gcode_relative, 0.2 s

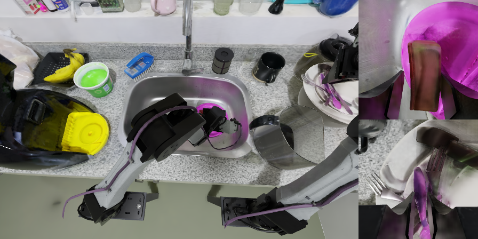R 424 -495 305, 48 -3 -88, -8 -100 -1, 18. L 398 -125 61, 66 -48 -58, -69 -7 -72, 52. Camera 55 3 715, 43 4 -90, 5 -100 -2

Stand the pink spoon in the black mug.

T1 G91 G1 X-0.1 Y0.0 Z2.4 A0.0 B-0.3 C0.0 S0.0
T2 G91 G1 X-1.5 Y0.9 Z1.5 A0.0 B0.0 C0.0 S52.3
